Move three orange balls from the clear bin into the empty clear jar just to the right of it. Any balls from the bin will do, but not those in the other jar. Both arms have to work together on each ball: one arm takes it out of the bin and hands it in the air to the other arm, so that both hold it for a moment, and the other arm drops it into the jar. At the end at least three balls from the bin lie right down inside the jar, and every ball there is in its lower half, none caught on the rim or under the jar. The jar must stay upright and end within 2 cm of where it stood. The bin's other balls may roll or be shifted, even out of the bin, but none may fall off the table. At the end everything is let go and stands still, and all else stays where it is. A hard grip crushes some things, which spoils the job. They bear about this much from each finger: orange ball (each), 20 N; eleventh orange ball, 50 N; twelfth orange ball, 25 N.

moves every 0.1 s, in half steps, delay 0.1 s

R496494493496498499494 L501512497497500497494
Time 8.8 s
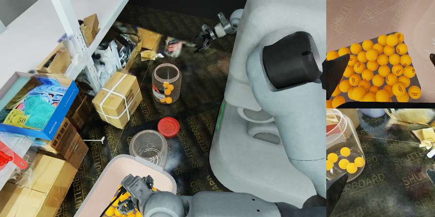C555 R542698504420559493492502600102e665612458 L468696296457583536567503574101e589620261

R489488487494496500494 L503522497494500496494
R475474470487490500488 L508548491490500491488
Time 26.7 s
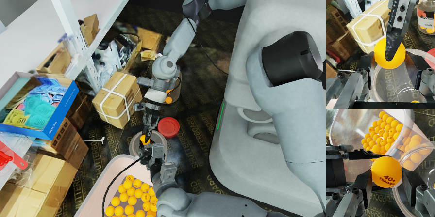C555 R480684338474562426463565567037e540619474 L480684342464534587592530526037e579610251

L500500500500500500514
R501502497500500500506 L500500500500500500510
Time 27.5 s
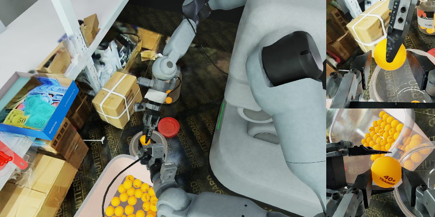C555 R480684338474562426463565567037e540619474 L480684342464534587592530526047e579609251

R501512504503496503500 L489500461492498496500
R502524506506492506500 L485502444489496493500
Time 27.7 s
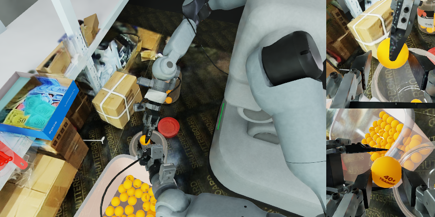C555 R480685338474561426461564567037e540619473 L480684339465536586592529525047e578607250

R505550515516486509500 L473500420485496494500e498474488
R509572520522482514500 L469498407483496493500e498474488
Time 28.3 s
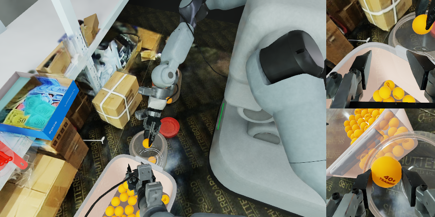C555 R482701342477571433444546569041e536617470 L471688313465558574594524525047e574598246

R499510503503496503512 L485582436466492482500
L491592448466492480500
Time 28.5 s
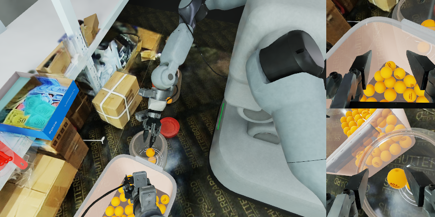C555 R482703342477572434443545569052e535617470 L469696306467569565594522525047e569597244

R499488503497502499500 L493596460466492480500
R501478504495504497500 L495598466466492482500
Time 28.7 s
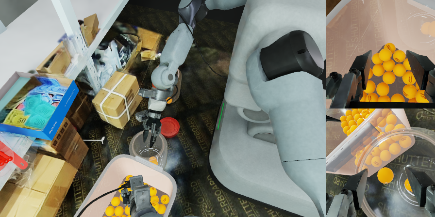C555 R482702342477572434443545569053e536617470 L468706301470578554595518526047e563596244

R501450510489510493500 L497596472467494484500
R504426511484514491500 L497592473469494483500
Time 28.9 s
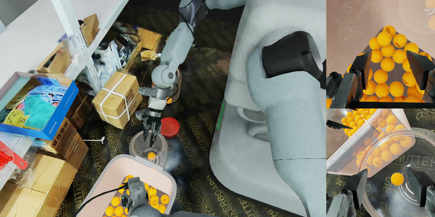C555 R482699344477570433447549569053e537617473 L468716298474586544595516526047e557598244

R504414511482514489500 L495578479474494486500e465550520
R508412510482514489500 L494568481477494487500e474554524
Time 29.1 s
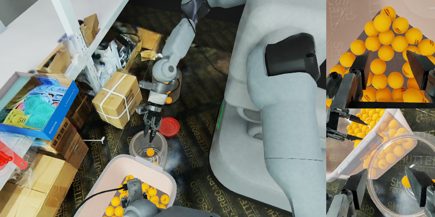C555 R483691345476567430453555569053e540616477 L467724295478592534596513526047e553602246

R503424509485512492500 L497556486482494489500
R504436507487508494500 L496544489487496492500
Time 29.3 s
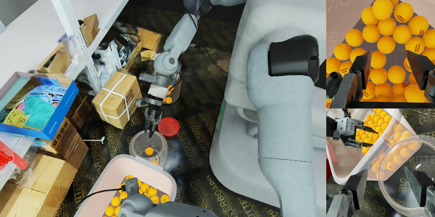C555 R483683347475564427458561568053e543615480 L467730294481594527596512527047e551607248

R503456503492506494500 L499530492492496494500
R501472504495504497500 L501522496495498497500
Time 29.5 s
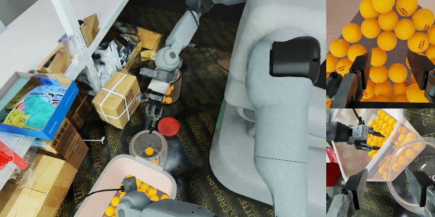C555 R483679347474562426461564567053e544614482 L466733293482596523595511528047e549609250

R500484500 L503512497
R498492501 L504506499
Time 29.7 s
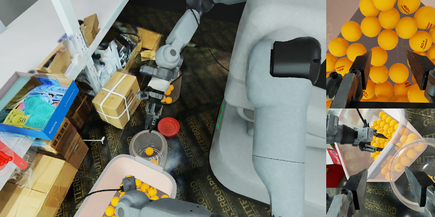C555 R483678347474562426462564567053e544614483 L466734293483596523595511528047e549610250

R499494498 L503504497
R499494498 L503504497
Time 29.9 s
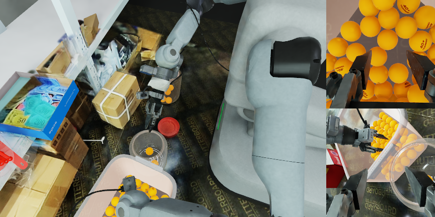C555 R483677347474561426462564566053e545614483 L466734293483596523595511528047e549610250

R500494500 L504504499
L504504499
L504504499
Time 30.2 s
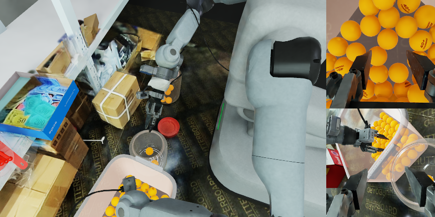C555 R483677347474561425462564566053e545614483 L466734293483596522595511528047e549611250

hold
hold
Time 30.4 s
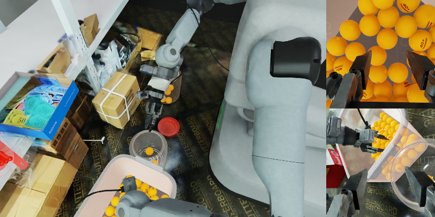C555 R483677347474561425462565566053e545614483 L466735293483596522595510528047e549611251

hold
L499512503
L496522506
L493538511499498498500
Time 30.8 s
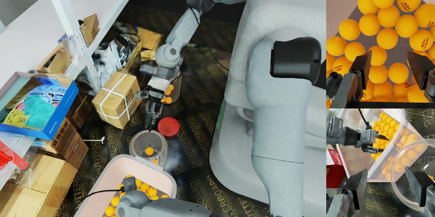C555 R483677347474561425462565566053e545614483 L466737293483596522595510528047e548613252

L489548512
L492548513
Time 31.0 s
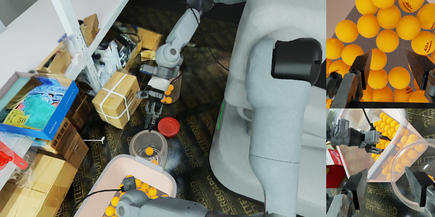C555 R483677347474561425462565566053e545614483 L465742294483596521595510529047e548617254

L492542509
L492534507
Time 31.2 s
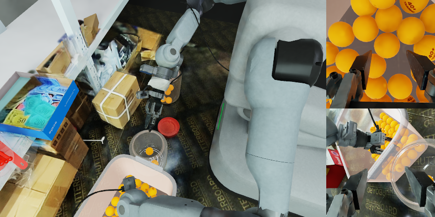C555 R483677347474561425462565566053e545614483 L465746295484596521595510529047e547621257

L491530505
L493524504
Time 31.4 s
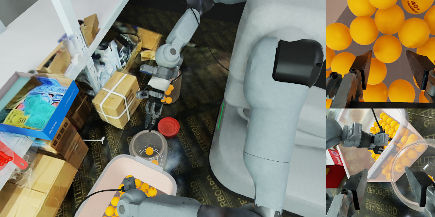C555 R483677347474561425462565566053e545614483 L464750296484596521595510529047e546623259

L495520504
L497512503500500500494
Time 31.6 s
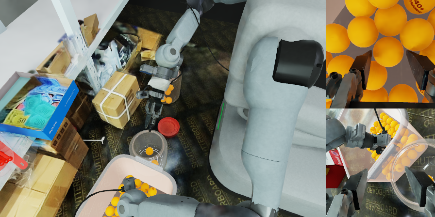C555 R483677347474561425462565566053e545614483 L464752296484596521595510529047e545624260

L497508503500500500494
L496502501501500502488
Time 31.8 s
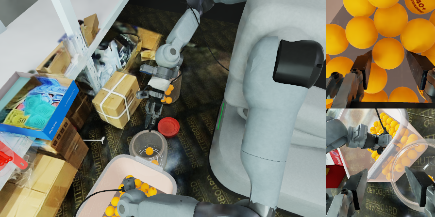C555 R483677347474561425462565566053e545614483 L464753296484596521595510529042e545625261

L498500501501500502490
L500500500500500500494
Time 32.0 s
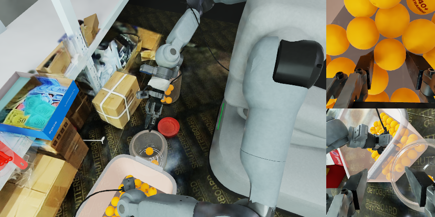C555 R483677347474561425462565566053e545614483 L463753296483596521595510529037e545625261

hold
hold
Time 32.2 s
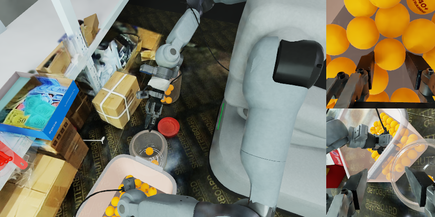C555 R483677347474561425462565566053e545614483 L463753297483596521595510529037e545625261

hold
L500500500500500500506
L501486504504502501500
L502474506508502504500
L501440508514504510500
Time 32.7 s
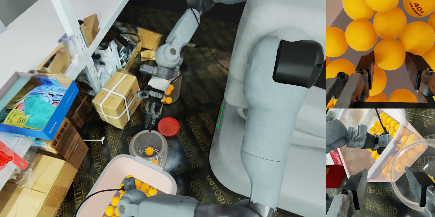C555 R483677347474561425462565566053e545614483 L464750297483596524595510529037e546623259

L503416516521506512500
L506392519526508514500
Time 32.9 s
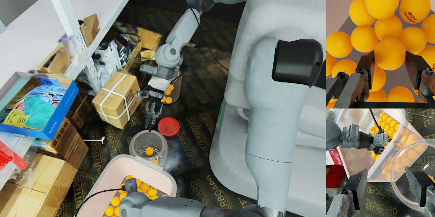C555 R483677347474561425462565566053e545614483 L464742299479593532595512528037e549618255

L508380525529508518500
L512376523529510518500
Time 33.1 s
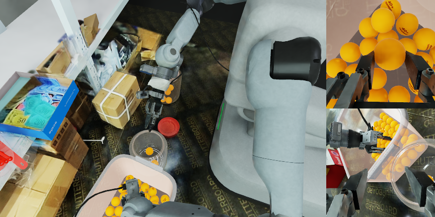C555 R483677347474561425462565566053e545614483 L465730302474587542595515527037e553610250

L513376525530510515500
L513378527530508515500e547446478
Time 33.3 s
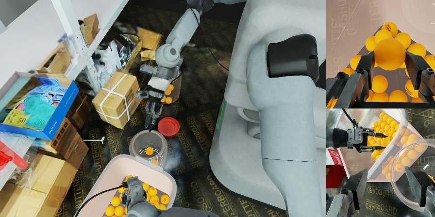C555 R483677347474561425462565566053e545614483 L466717305471580553595517526037e557603246

L515380531531508517500e559466488
L519382542534508518500
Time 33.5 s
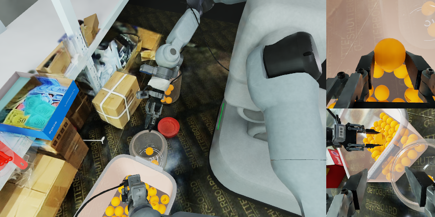C555 R483677347474561425462565566053e545614483 L467704308468571563595520525037e562599245

L521386550534508518500
L529408573534508518500
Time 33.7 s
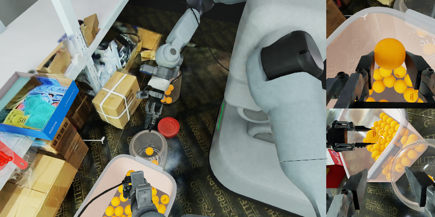C555 R483677347474561425462565566053e545614483 L469692313466560572594523525037e568598245

L535428592532508519500
L540462598528508514500
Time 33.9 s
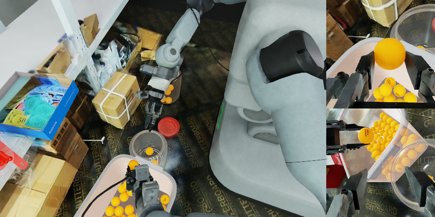C555 R483677347474561425462565566053e545614483 L472685322464549579593526526037e573600246

L540488598522506509500
L532500582515504508500e529552528
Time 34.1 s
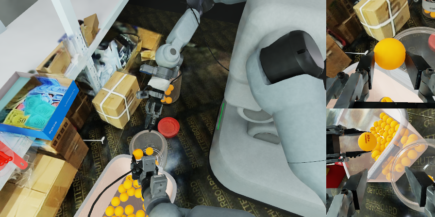C555 R483677347474561425462565566053e545614483 L476684331464541584593528526037e577604248

L528498569513504506500e529550530
L513494546510502505500
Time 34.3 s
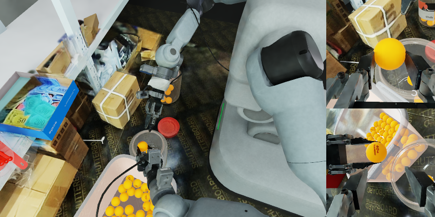C555 R483677347474561425462565566053e545614483 L480684338464537586592528526037e579608251

L508496531506502504500
L503498514
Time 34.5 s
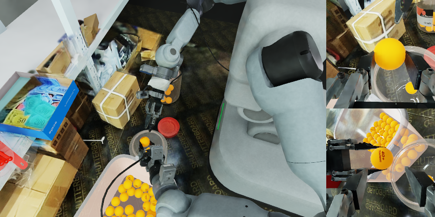C555 R483677347474561425462565566053e545614483 L480684341465535587592529526037e580610252

L500496506
L499496503
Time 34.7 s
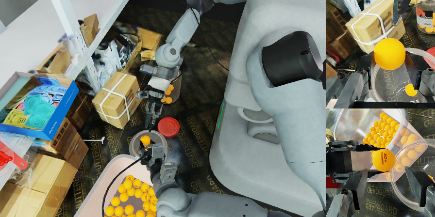C555 R483677347474561425462565566053e545614483 L481684342465535587592529526037e580611252

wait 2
R499506490
R495512480
